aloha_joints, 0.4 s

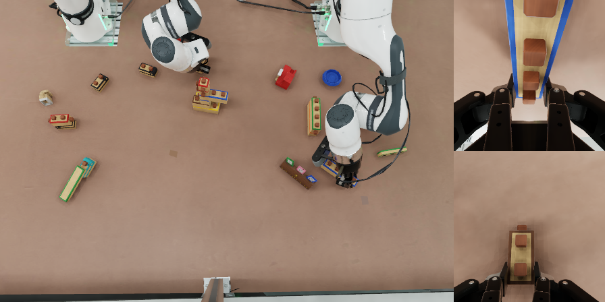R joints 42 23 16 -133 40 145 -134, 190 -67 24, -44 22 -87, 43 90 1, 32. L joints -44 41 35 -114 17 159 91, 658 465 37, 30 40 -86, -81 59 -1, 32. Camera 885 16 1050, -32 2 -95, 1 100 2
[-0.769, 0.720, 0.611, -1.993, 0.296, 2.779, 1.596, 0.37, 0.729, 0.396, 0.271, -2.323, 0.702, 2.529, -2.343, 0.36]

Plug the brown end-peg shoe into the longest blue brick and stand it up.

[-0.741, 0.517, 0.543, -2.008, 0.215, 2.604, 1.702, 0.00, 0.730, 0.361, 0.268, -2.332, 0.693, 2.504, -2.325, 0.00]
